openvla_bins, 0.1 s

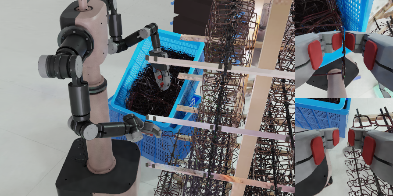R 45 212 1903, 32 28 90, 91 18 -38, 27. L 111 -58 2146, 18 87 45, 52 30 -79, 10. Camera 1821, 0 -83 -56

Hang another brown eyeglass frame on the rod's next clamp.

126 126 127 129 127 127 61 126 130 123 122 130 132 22
